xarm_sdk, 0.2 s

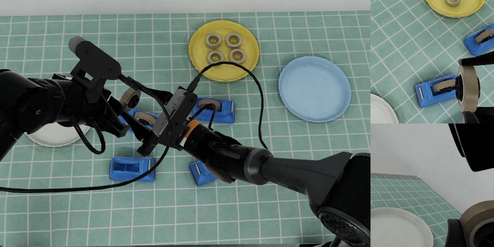R 292 73 205, 60 80 -4, 76 -56 32, 51. L 265 102 266, 42 -35 -83, -63 -77 0, 30. Camera -1 0 858, 35 -3 -93, -3 -100 3
right.set_servo_cartesian([292.1, 72.7, 204.8, 96.3, -71.3, 137.0])
right.set_gripper_position(434)
left.set_servo_cartesian([265.2, 102.2, 266.2, 179.7, -33.4, -39.2])
left.set_gripper_position(257)

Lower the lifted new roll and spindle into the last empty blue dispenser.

right.set_servo_cartesian([292.1, 72.6, 204.7, 96.3, -71.3, 136.9])
right.set_gripper_position(374)
left.set_servo_cartesian([274.7, 98.2, 255.0, 178.9, -33.2, -37.9])
left.set_gripper_position(255)
